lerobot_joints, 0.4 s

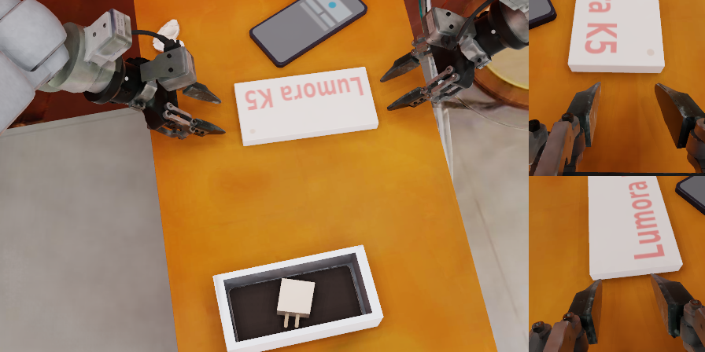R joints 28 52 -103 46 74 21 -64, 596 -202 36, 1 70 -72, 100 -2 0, 44. L joints -28 -68 98 -52 -72 -10 53, 601 42 33, -1 -69 -72, -100 1 0, 47. Camera 105 58 925, 40 -7 -91, -16 -99 0
{"right_j1.pos": 28.0, "right_j2.pos": 52.3, "right_j3.pos": -103.0, "right_j4.pos": 46.4, "right_j5.pos": 73.8, "right_j6.pos": 20.5, "right_j7.pos": -64.4, "right_grip.pos": 50, "left_j1.pos": -28.1, "left_j2.pos": -67.9, "left_j3.pos": 98.4, "left_j4.pos": -51.6, "left_j5.pos": -72.4, "left_j6.pos": -10.1, "left_j7.pos": 53.4, "left_grip.pos": 53}

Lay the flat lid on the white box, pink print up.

{"right_j1.pos": 26.2, "right_j2.pos": 53.6, "right_j3.pos": -102.3, "right_j4.pos": 41.9, "right_j5.pos": 75.0, "right_j6.pos": 21.3, "right_j7.pos": -66.5, "right_grip.pos": 50, "left_j1.pos": -26.0, "left_j2.pos": -69.4, "left_j3.pos": 96.0, "left_j4.pos": -46.8, "left_j5.pos": -71.5, "left_j6.pos": -10.7, "left_j7.pos": 56.3, "left_grip.pos": 54}
